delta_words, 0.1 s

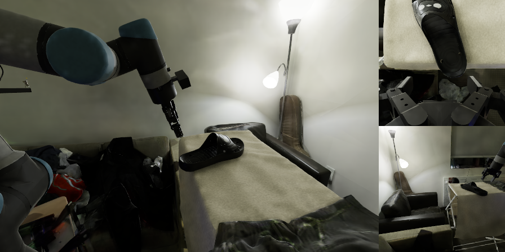R -44 177 505, 26 93 26, 20 21 -96, 85. Camera 447, -1 33 95, 100 3 0

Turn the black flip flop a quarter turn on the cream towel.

R right 51 down 22 away 30 tipaway 6 ccw 8 tipright 11
